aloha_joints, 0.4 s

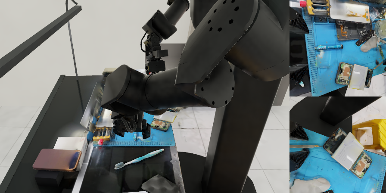R joints 0 -54 59 -118 24 21 49, 129 -103 37, -18 43 -88, 92 39 0, 22. L joints 13 70 -35 -116 1 12 -40, 205 215 77, -2 -52 -85, -100 4 0, 64. Camera 117 812 611, 7 -84 -54, -100 -9 0
[0.224, 1.213, -0.602, -2.026, 0.015, 0.212, -0.690, 0.61, -0.006, -0.944, 1.022, -2.066, 0.416, 0.358, 0.863, 0.21]

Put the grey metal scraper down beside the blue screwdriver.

[0.227, 1.251, -0.592, -2.017, 0.023, 0.173, -0.702, 0.62, -0.006, -0.944, 1.022, -2.066, 0.416, 0.358, 0.863, 0.20]
